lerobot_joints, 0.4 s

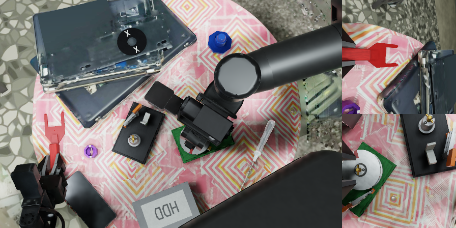R joints -54 -38 91 -113 -130 40 -76, 237 -68 104, 0 0 -100, 50 -87 0, 29. L joints -10 67 -68 -98 58 -12 20, 347 288 27, 72 -25 -65, -32 -95 0, 20. Camera 153 42 910, 19 -9 -98, -44 -90 0
{"right_j1.pos": -53.5, "right_j2.pos": -38.1, "right_j3.pos": 90.9, "right_j4.pos": -113.4, "right_j5.pos": -130.2, "right_j6.pos": 39.6, "right_j7.pos": -75.9, "right_grip.pos": 28, "left_j1.pos": -9.5, "left_j2.pos": 67.2, "left_j3.pos": -68.4, "left_j4.pos": -98.5, "left_j5.pos": 58.1, "left_j6.pos": -11.7, "left_j7.pos": 20.4, "left_grip.pos": 19}

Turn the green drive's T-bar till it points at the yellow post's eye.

{"right_j1.pos": -53.6, "right_j2.pos": -38.2, "right_j3.pos": 90.9, "right_j4.pos": -113.5, "right_j5.pos": -130.2, "right_j6.pos": 39.6, "right_j7.pos": -75.9, "right_grip.pos": 28, "left_j1.pos": -9.6, "left_j2.pos": 67.1, "left_j3.pos": -68.3, "left_j4.pos": -98.3, "left_j5.pos": 58.5, "left_j6.pos": -11.2, "left_j7.pos": 20.0, "left_grip.pos": 42}
